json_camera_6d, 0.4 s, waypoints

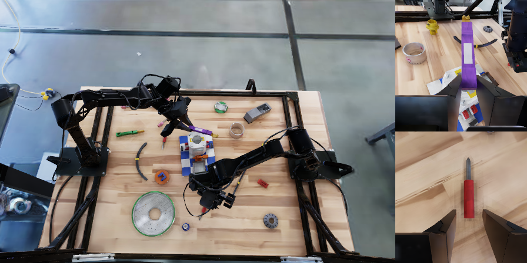R 43 285 969, -19 71 68, -89 -42 19, 30. L -30 -14 953, 74 60 30, -40 76 -52, 16. Camera 1024, 1 -42 -91
{"right": {"position": [0.043, 0.285, 0.969], "rotation": [-0.422, 0.568, -0.707, -0.887, -0.418, 0.194], "gripper": 0.030}, "left": {"position": [-0.030, -0.014, 0.953], "rotation": [0.538, -0.261, -0.801, -0.403, 0.756, -0.517], "gripper": 0.016}}

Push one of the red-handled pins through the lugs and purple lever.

{"right": {"position": [0.042, 0.291, 0.974], "rotation": [-0.426, 0.566, -0.705, -0.885, -0.422, 0.196], "gripper": 0.031}, "left": {"position": [-0.030, -0.014, 0.953], "rotation": [0.538, -0.261, -0.802, -0.403, 0.756, -0.516], "gripper": 0.000}}
